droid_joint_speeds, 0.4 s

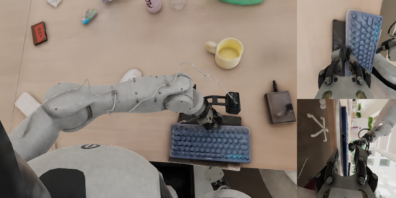R joints -144 -93 115 -89 -152 51 -69, 62 -227 33, 85 52 -12, 14 0 99, 50. L joints 22 -107 13 -56 8 -15 -46, 224 -251 31, -29 -47 -84, -94 -1 33, 0. Camera 137 -201 859, 21 24 -95, 4 -97 -24

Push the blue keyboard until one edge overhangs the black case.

[0.00, 0.00, 0.00, 0.00, 0.00, 0.00, 0.00, 0.59, 0.03, 0.03, 0.02, -0.15, 0.00, 0.09, 0.00, 1.00]
